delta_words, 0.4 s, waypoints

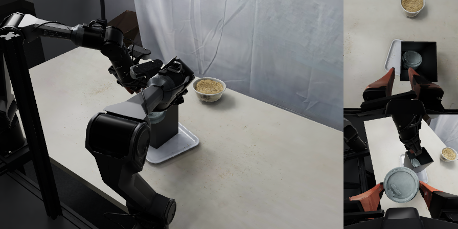R -60 605 889, -32 78 54, 84 -3 54, 91. L -111 666 1075, 23 92 32, 78 2 -62, 31. Camera 834, 0 57 82, 100 1 0

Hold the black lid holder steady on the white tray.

R close 4 L right 13 down 44 away 15 tipnear 3 cw 1 tipleft 2 open 1
